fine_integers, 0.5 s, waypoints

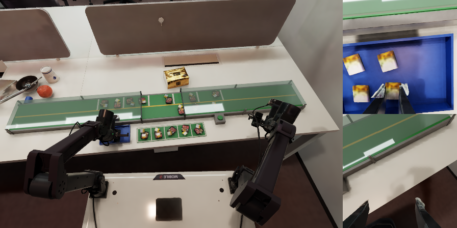R 225 -434 167, 57 -28 -77, -44 -90 0, 57. L 242 267 16, 30 -1 -95, -4 -100 0, 19. Camera -166 0 866, 54 -2 -84, -3 -100 1
22515,-43398,16710,27444,-6353,9908,5695,24167,26720,1557,30957,-587,4788,1851

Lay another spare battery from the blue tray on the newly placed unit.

22511,-43384,16672,27552,-6245,9851,5769,24558,22915,4631,31057,-547,4624,0
